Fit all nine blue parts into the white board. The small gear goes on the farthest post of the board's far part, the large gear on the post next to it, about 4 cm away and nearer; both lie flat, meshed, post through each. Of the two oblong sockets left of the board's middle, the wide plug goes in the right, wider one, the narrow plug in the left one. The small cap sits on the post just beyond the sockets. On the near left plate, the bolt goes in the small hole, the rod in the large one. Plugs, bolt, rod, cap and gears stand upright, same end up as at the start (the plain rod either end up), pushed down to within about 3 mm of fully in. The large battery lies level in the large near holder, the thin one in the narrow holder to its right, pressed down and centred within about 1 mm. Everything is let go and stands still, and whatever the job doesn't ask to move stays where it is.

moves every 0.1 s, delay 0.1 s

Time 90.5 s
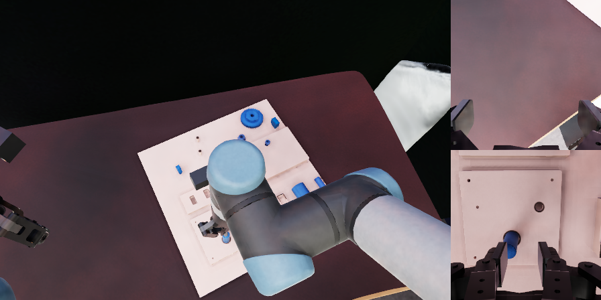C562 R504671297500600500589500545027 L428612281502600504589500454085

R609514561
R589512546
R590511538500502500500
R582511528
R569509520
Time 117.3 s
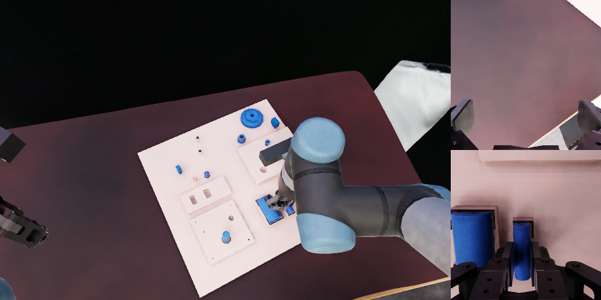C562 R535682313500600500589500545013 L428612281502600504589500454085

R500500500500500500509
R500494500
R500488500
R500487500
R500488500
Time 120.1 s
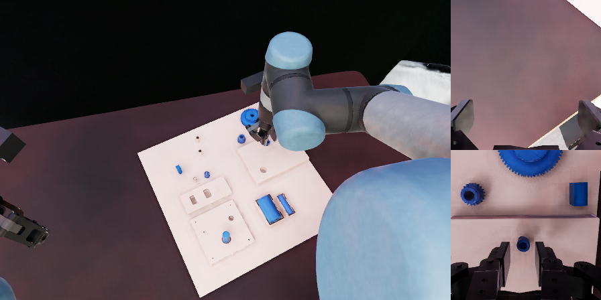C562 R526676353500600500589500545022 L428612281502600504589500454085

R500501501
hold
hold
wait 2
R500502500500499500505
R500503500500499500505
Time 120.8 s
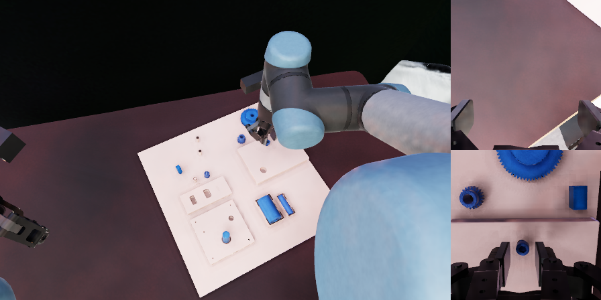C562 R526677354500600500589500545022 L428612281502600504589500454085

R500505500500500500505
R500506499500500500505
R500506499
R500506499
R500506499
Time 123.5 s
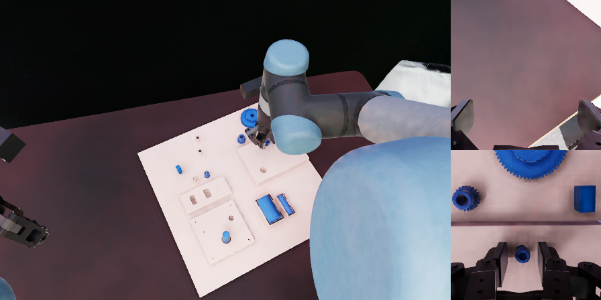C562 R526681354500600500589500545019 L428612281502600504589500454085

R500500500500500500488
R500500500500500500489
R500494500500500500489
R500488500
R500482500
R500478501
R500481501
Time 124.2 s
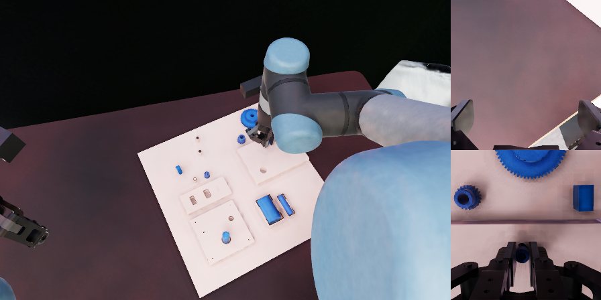C562 R526680353500600500589500545011 L428612281502600504589500454085

R500485501
R500490502
R500493502
R500495502
R500495502
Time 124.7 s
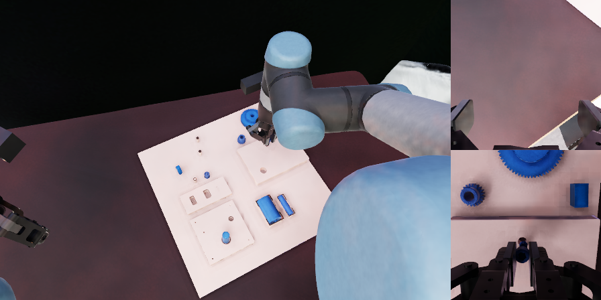C562 R526677353500600499589500545011 L428612281502600504589500454085

R500496502
R500497502
R500498502
hold
hold
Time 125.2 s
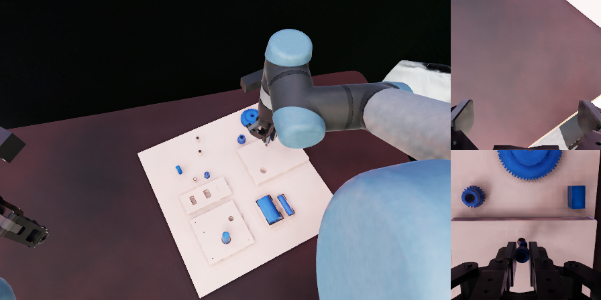C562 R526675354500600500589500545011 L428612281502600504589500454085

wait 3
R490501486
R466501452
R441502406
R446502412
R439504381
R456504407
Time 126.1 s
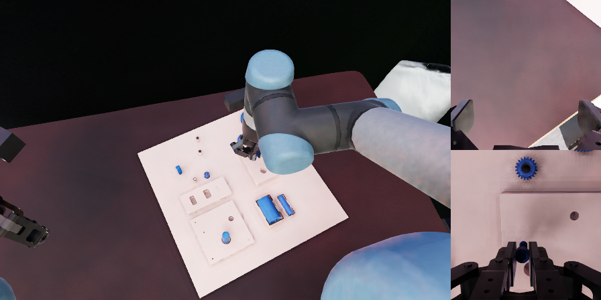C562 R515675338500600500589500545011 L428612281502600504589500454085

R459507394
R469507405
R478506427
R487505451
R494503472
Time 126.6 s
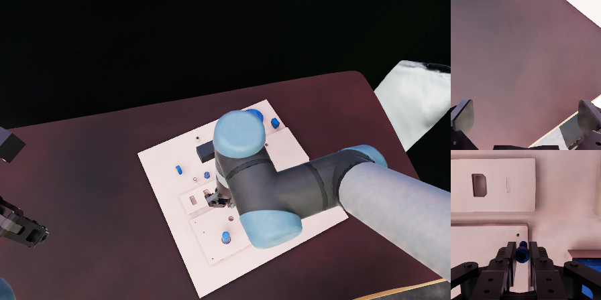C562 R503676310500600500589500545011 L428612281502600504589500454085

R497502485
R499502492
R500502495
R500501497
hold
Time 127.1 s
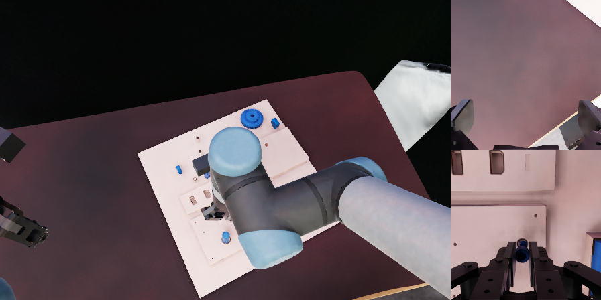C562 R502677305500600500589500545011 L428612281502600504589500454085

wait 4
R500501501
R500502501
R500503500
R500504500
R501504499
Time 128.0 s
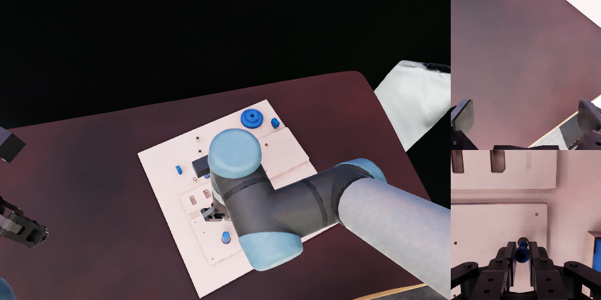C562 R502677305500600500589500545011 L428612281502600504589500454085

R501504499
R501504499
R501504499
R501503499
R501503499
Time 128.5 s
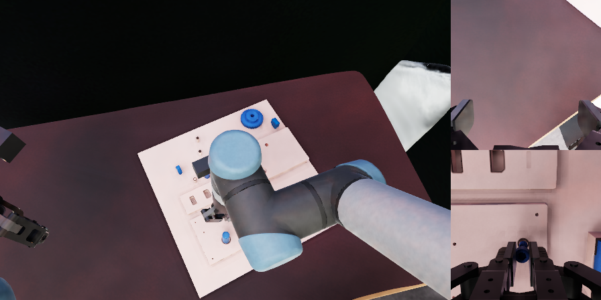C562 R502678305500600501589500545011 L428612281502600504589500454085

R501503499
R500503499
R500503500
R500503500
R500503500
R500502500
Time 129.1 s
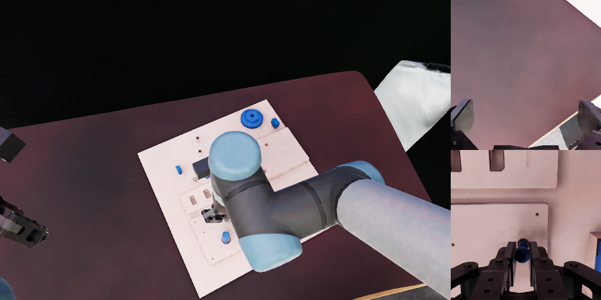C562 R502679305500600500589500545011 L428612281502600504589500454085

hold
R500501500
hold
R500501501
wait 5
R500501500
hold
R500502500
R500502500
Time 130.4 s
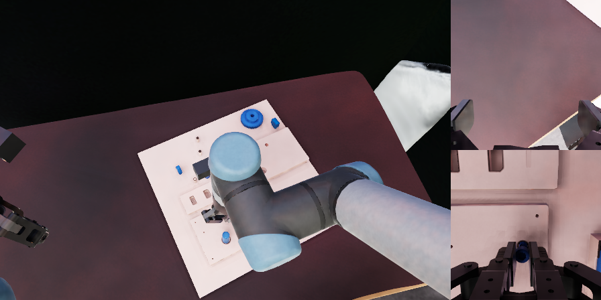C562 R502680305500600500589500545011 L428612281502600504589500454085

R500503500
R500503500
R500503499
R500503499
R500502499
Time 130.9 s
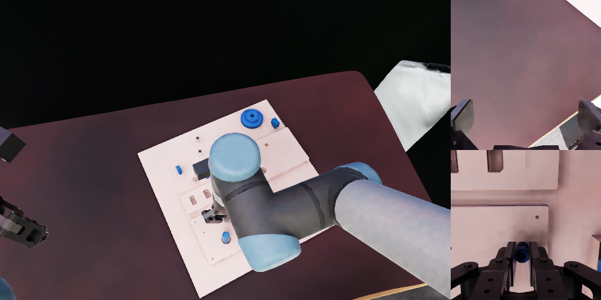C562 R502681305500600500589500545011 L428612281502600504589500454085

hold
hold
hold
hold
R500500500500500500514
R500500500500500500513
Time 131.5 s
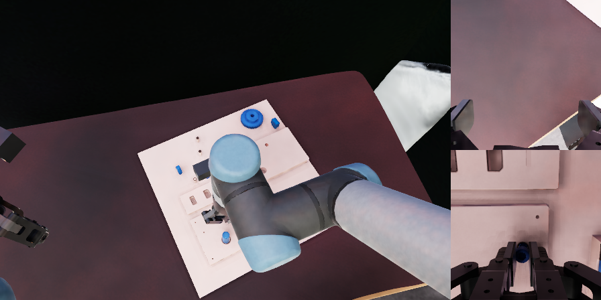C562 R502681305500600500589500545011 L428612281502600504589500454085

R500494500500500500513
R500488500500500500513
R500485500
R500486501
R499489501
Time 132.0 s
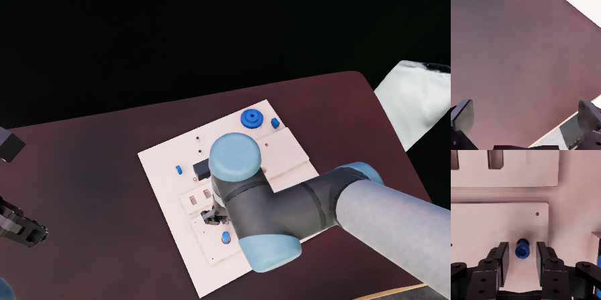C562 R503680304500600500589500545024 L428612281502600504589500454085

R499492502
R499494502
R499496502
R499496502
R499497502
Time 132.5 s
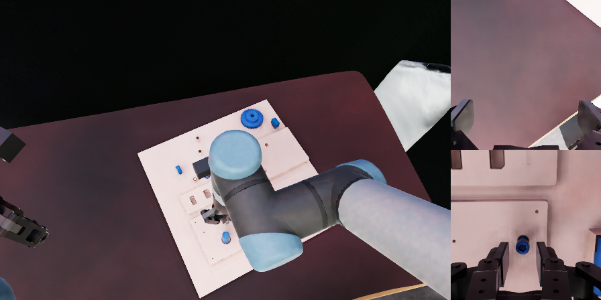C562 R503678304500600500589500545024 L428612281502600504589500454085

R499498502
hold
hold
hold
hold
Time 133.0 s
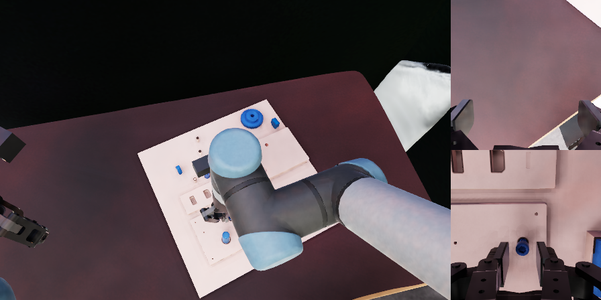C562 R502677305500600500589500545024 L428612281502600504589500454085

hold
R503499514
R511497553
R527495606
R527496599
R549497635
R542499604
R563503626
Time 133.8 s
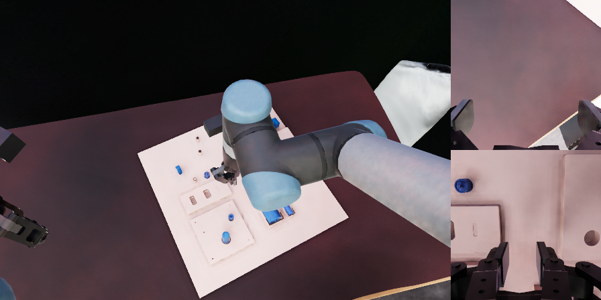C562 R508676330500600501589500545024 L428612281502600504589500454085

R552504595
R566507604
R563508588
R549507565
R534506542
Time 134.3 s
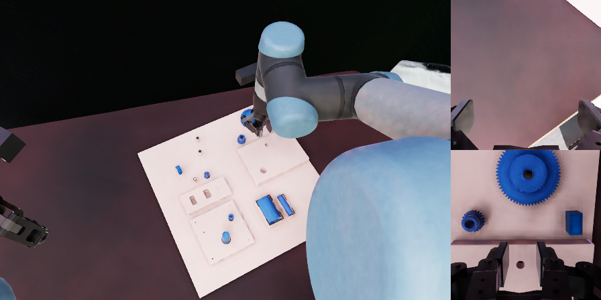C562 R525676362500600501589500545024 L428612281502600504589500454085

R520504523
R511503511
R506503505
R503502501
hold
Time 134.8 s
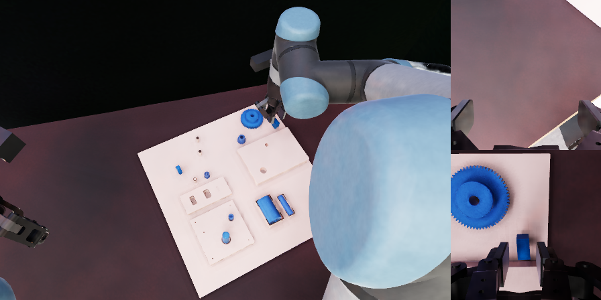C562 R532677370500600501589500545024 L428612281502600504589500454085

R499501498
R498500498
R498500498
R498500498
R498500498
R498500499
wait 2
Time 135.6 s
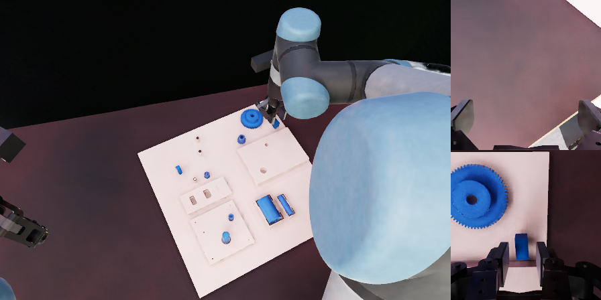C562 R532678370500600500589500545024 L428612281502600504589500454085

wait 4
R501501500
R501503500500499500500
R501505500
R501506500500498500500
R501508499
R501508499499497500500
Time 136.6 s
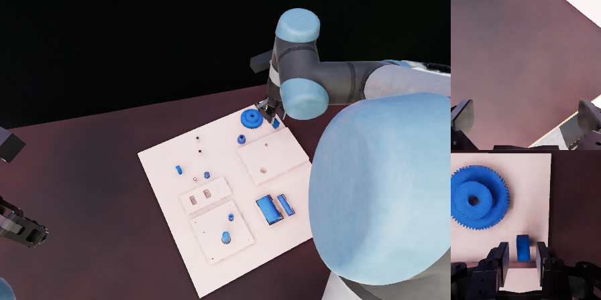C562 R532678370500600501589500546024 L428612281502600504589500454085

R501508499
R501508499
R501508499
R501508499
R501508499499498500500
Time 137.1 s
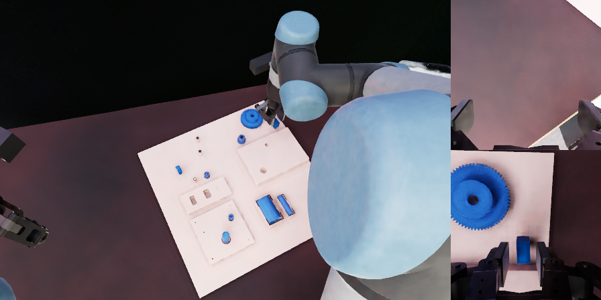C562 R532679370500600500588500548024 L428612281502600504589500454085

R501508499
R501508499
R501508499
R501508499
R501508499500499500500
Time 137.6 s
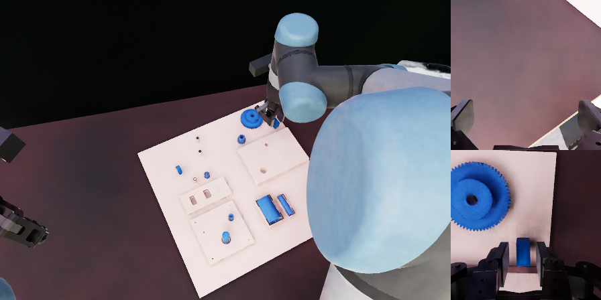C562 R532681370500600500587500549024 L428612281502600504589500454085

R501508499
R501507499
R501506499
R501505499
R501504499
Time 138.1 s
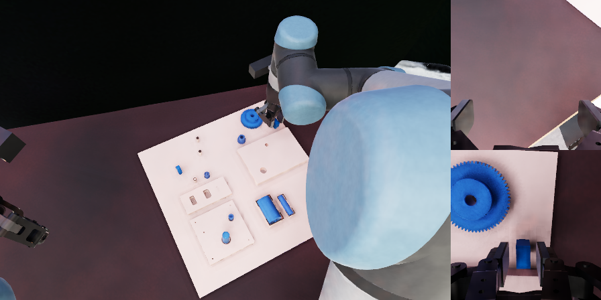C562 R532682370500600501587500549024 L428612281502600504589500454085

R501503499
R501502499
hold
hold
hold
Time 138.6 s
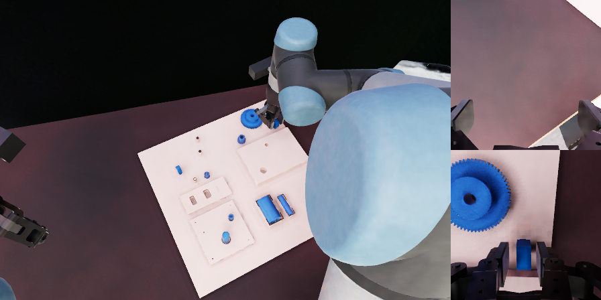C562 R532683369500600500587500550024 L428612281502600504589500454085

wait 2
R500500500500499500476
R500500500500499500476
R500500501500499500476
hold
R500500500500500500490
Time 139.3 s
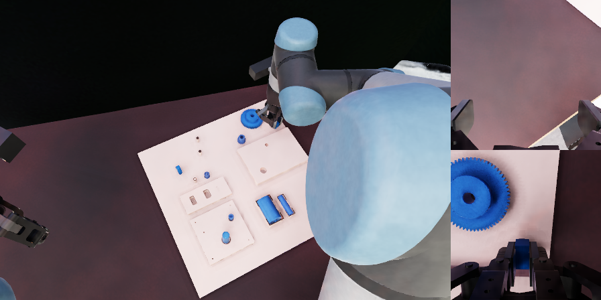C562 R532683369500600500586500550011 L428612281502600504589500454085

R500500501500500500489
R500494501500500500489
R500488501
R500482501
R500477501
R500474501
R500473501
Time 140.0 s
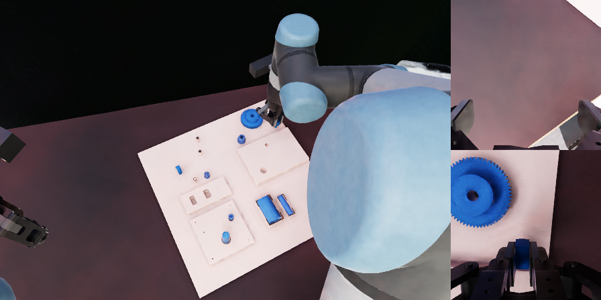C562 R532680369500600499586500550011 L428612281502600504589500454085

R500478502
R500483502
R500489502
R500492502
R500494502
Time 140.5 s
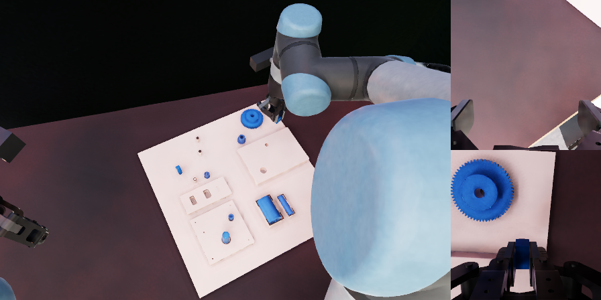C562 R532675369500600499586500550011 L428612281502600504589500454085

R500495502
R500496502
R500497501
hold
hold
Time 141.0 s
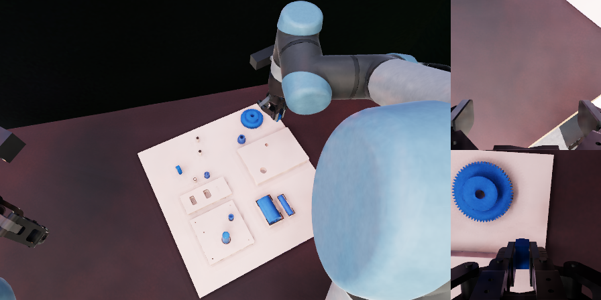C562 R532674369500600500586500550011 L428612281502600504589500454085

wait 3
R487502491
R456505467500502500490
R417508430500503500490
R422508434
R401510402499503500490
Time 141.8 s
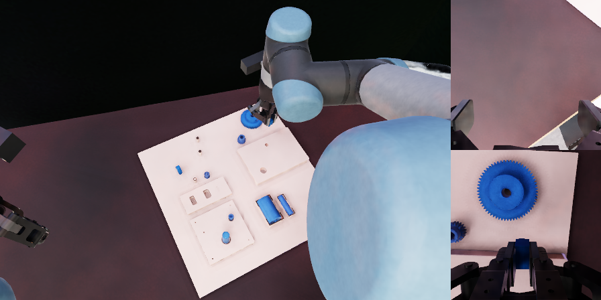C562 R524674363500600500587500549011 L428612281502600504589500454085

R425508421
R417511398499503500490
R439509420
R439510408500503500490
R451509417
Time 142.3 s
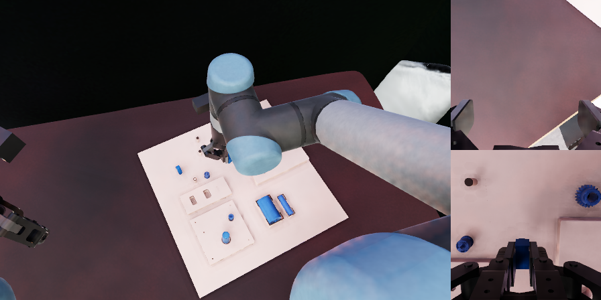C562 R499677338500600500588500547011 L428612281502600504589500454085

R465507436
R478505456
R488503475
R494502486
R497502493
